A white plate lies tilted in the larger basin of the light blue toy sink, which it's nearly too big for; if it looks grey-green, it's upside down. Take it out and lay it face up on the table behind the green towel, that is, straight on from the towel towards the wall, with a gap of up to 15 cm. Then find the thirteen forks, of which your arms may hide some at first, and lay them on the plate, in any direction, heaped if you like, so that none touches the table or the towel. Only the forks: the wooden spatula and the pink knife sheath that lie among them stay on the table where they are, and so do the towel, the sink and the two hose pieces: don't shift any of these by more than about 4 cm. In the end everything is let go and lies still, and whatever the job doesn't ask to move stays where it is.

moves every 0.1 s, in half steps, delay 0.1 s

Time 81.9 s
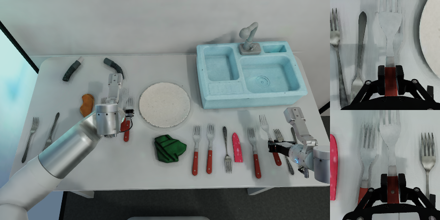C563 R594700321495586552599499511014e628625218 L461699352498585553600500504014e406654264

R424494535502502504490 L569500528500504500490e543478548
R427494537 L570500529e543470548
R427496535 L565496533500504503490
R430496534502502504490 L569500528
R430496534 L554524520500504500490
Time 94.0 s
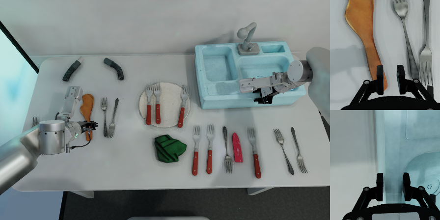C563 R585694365483595525493473596025e600607273 L428698338501584554600500498017e379624242

L428504469497500500500
L428504469
L426504470
L426506470
L426506470
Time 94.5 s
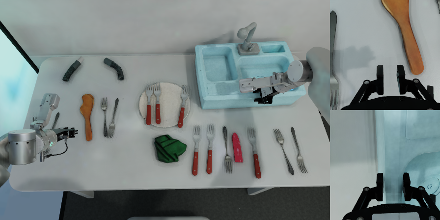C563 R585694365483595525493473596025e600607273 L412698331502585553600499497017e375621228

L426506470499500502500
L426506470
L424506468
L423506470
L423506470
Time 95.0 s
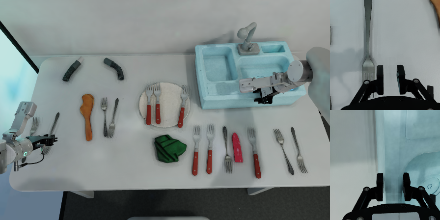C563 R585694365483595525493473596025e600607273 L395698324503585553600499495017e374618217

L424506468
L428506469
L452506479
L460504481
L460504481
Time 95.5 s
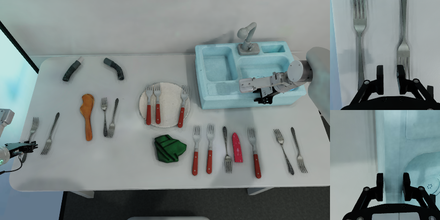C563 R585694365483595525493473596025e600607273 L381699319503585553600499496017e374616209

L455504482
L465504485e501486493
L479504490e501486498
L481504489
L481504489
